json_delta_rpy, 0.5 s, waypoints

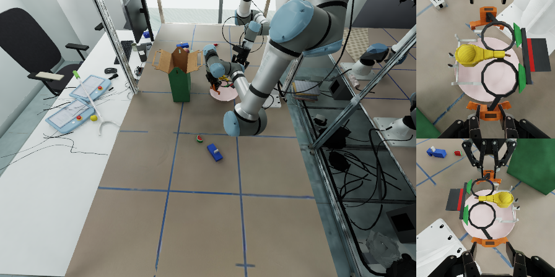R 202 -89 156, 29 28 -91, 69 -72 0, 62. L 361 69 127, -15 -15 -98, -69 73 -1, 39. Camera 388 1115 996, 1 -56 -83, -100 -3 1

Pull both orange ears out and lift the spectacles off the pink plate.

{"right": {"position": {"x": -5.5, "y": -4.7, "z": 12.7}, "rotation": {"roll": -0.2, "pitch": -0.1, "yaw": -0.1}}, "left": {"position": {"x": 0.3, "y": 1.0, "z": -0.5}, "rotation": {"roll": -0.1, "pitch": 0.0, "yaw": 0.3}, "grip": 0.00}}
